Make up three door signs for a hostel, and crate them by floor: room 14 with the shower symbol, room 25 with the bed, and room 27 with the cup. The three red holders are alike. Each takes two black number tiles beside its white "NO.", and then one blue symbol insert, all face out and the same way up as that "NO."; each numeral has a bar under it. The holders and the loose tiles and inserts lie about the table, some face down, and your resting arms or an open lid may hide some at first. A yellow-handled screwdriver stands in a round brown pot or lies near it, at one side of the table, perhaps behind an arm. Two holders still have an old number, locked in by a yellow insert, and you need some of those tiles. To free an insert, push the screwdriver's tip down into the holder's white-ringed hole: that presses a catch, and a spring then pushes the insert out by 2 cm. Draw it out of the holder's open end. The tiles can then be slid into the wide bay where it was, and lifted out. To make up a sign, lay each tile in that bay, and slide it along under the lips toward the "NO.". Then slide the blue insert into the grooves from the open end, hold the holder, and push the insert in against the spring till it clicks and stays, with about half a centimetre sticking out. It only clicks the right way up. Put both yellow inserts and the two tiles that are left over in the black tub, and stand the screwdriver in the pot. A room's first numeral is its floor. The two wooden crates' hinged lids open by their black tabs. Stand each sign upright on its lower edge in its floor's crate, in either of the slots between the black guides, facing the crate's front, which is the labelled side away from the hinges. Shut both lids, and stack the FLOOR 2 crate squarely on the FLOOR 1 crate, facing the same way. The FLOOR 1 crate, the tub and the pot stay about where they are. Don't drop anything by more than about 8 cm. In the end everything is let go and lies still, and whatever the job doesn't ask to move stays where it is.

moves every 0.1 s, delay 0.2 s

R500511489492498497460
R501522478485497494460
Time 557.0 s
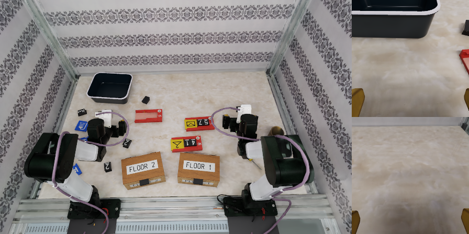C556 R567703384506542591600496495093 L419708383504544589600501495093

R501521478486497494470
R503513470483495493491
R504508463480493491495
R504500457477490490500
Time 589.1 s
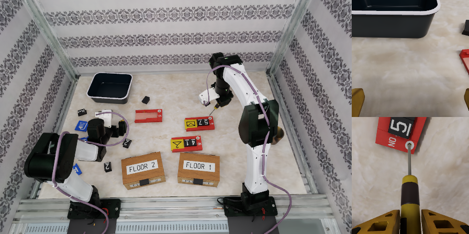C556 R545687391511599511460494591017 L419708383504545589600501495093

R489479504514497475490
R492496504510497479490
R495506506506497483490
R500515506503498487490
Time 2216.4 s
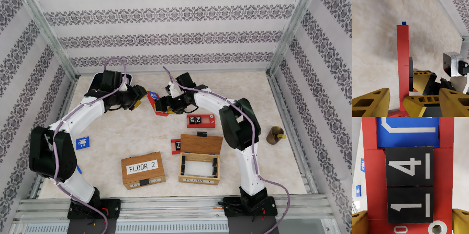C556 R477698387422563505560571535070 L460678391554566552564428525044

L502519497496501503500
L503521498496502503500
L502521499496501503500
L501521499496501503500
L501521499496501503500
L501521499496501503500
L501521499496501503500
L501521499496501503500
L501520499496501503500
L501517499497501503500
L499510499
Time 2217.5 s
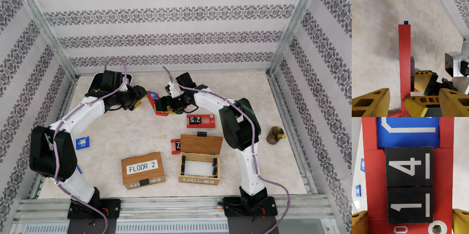C556 R477698387422563505560571536070 L461679391554567551565428526044

L499504499
L498501500
L498501500
hold
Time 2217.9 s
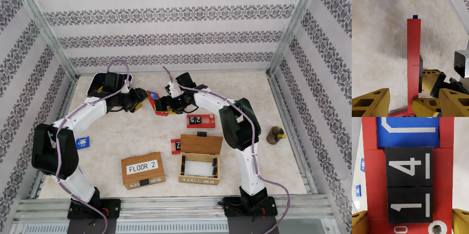C556 R477698387422563505560571536070 L461683391554569548566430526044

hold
L505502505501500499500
L510505510502500498500
L514511512
L514513512500500498500
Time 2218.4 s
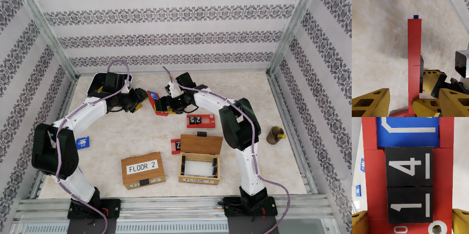C556 R477698387422563505560571536070 L462683391554569549567430525044

L511511510
L508507509
L505502508500498497500
L505501507
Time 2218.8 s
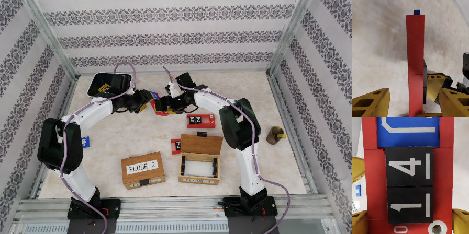C556 R477698387422563505560571536070 L466689394555569547567430524044

L505503507
L506505506499499498500
L507507506
L506505505
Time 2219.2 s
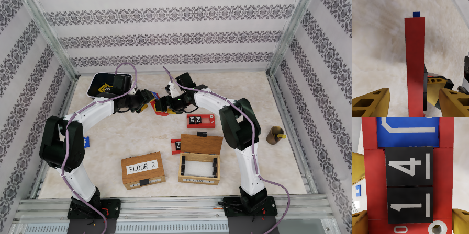C556 R477698387422563505560571536070 L467690395555568548567430523044

L504501505
L503497505
L502496504
L502497504
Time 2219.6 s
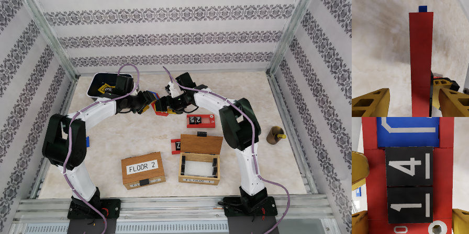C556 R477698387422563505560571536070 L468692395556569547567430523044

L502497504
L502497503
L501497503
L501496503
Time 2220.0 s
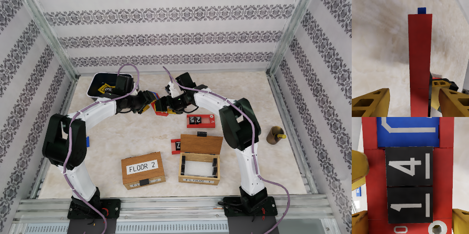C556 R477698387422563505560571536070 L468692395556569547566429524044

L501496503
L501496503
L500496502
L500496502
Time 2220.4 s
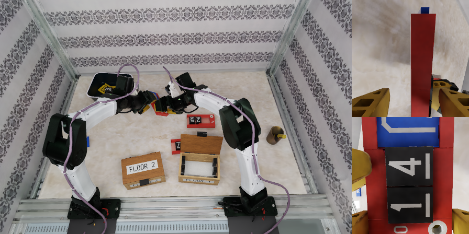C556 R477698387422563505560571536070 L468692395556569547566429525044

L500497501
L500498501
hold
hold
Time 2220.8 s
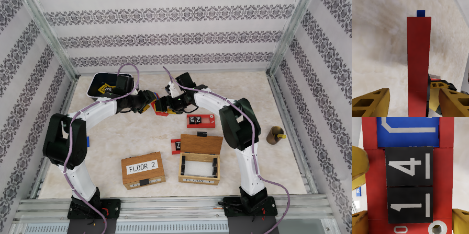C556 R477698387422563505560571536070 L468692396556568547566429525044

hold
L500499500499500501464
L500499500499500501464
L499500499499500500481
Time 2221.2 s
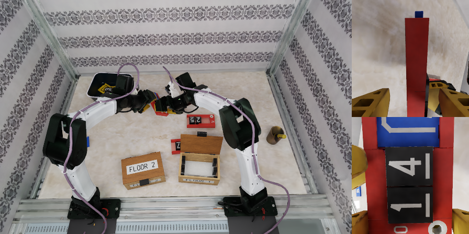C556 R477698387422563505560571536070 L468691396556568547566429525035

L499502499499500500493
L500502498499500500493
L499502499499500501493
L499502499
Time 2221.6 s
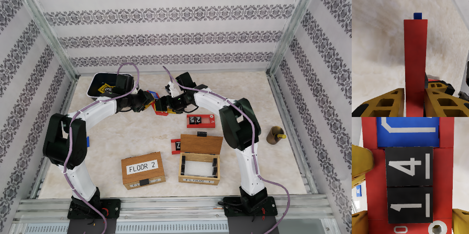C556 R477697388422563505560571536070 L468691396556568548566429525016

L499502499
R500501499500500500522 L499502498
R500501499500500500522 L500502498
R501501499500500499515
R501502500 L501497501
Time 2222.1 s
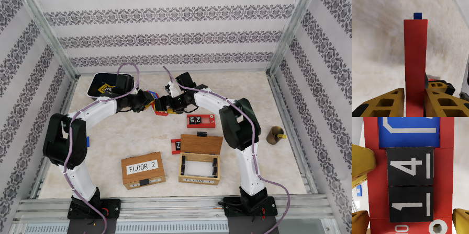C556 R477697387422562505560572536083 L468692396555569547566430526016

R501502500 L502494502
R501502500 L502494502503500498490
R510499497499500498500 L502494502
R519495495498499498500 L502494502
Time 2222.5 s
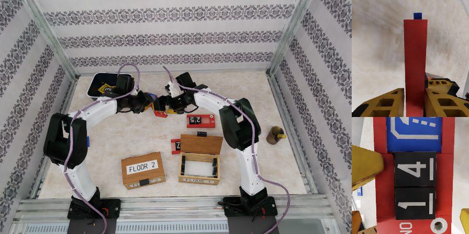C556 R477697387422562505559572536090 L467693396554570546567431527016

R528488494498500497500 L502494502
R533482493497501498500 L502495502
R535475494498502499500 L501496500
R529473493 L501497499
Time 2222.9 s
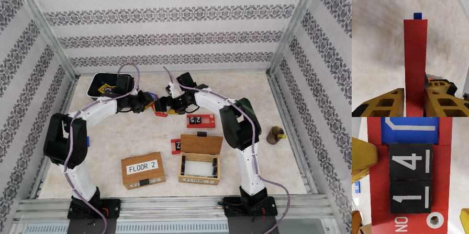C556 R480698387423564503560571537090 L468692396554569547567430526016

R524475492499502499500 L501498498
R519481491498502499500 L500499497
R517486492498503499500 L500500497
R512490493498502499500 L500500497
